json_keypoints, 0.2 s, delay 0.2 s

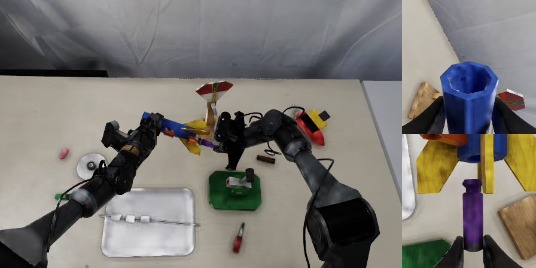R 381 -95 155, 18 53 -83, 98 -20 8, 16. L 417 80 217, 87 -34 -37, 25 -36 90, 39. Camera -4 -3 926, 48 -5 -88, -2 -100 4
{"right": {"points": [360.2, -158.5, 254.8, 363.7, -90.9, 154.1, 399.1, -98.3, 156.9]}, "left": {"points": [312.7, 119.8, 261.2, 423.8, 69.0, 243.2, 409.3, 90.0, 190.3]}}

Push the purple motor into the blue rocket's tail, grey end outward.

{"right": {"points": [363.3, -157.5, 264.1, 377.3, -91.8, 164.1, 396.7, -95.9, 166.1]}, "left": {"points": [312.7, 119.8, 261.4, 419.1, 75.8, 225.9, 414.1, 83.0, 207.9]}}
